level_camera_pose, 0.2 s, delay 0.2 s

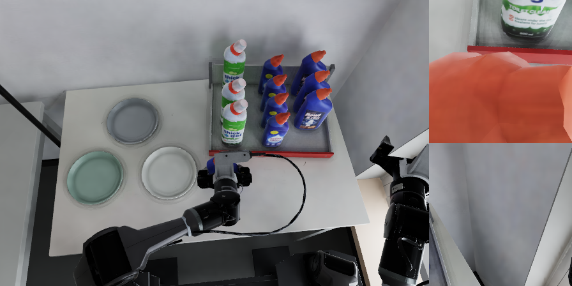R 426 629 244, 40 46 79, 89 0 -45, 93. L 25 837 267, -2 76 64, 100 -2 6, 89. Camera 974, 0 92 39, 100 0 0
R606657311540546579589500455093 L506709317498576564600498506089

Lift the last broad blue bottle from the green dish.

R606657311540546579589500455094 L506709317496576565600499507065
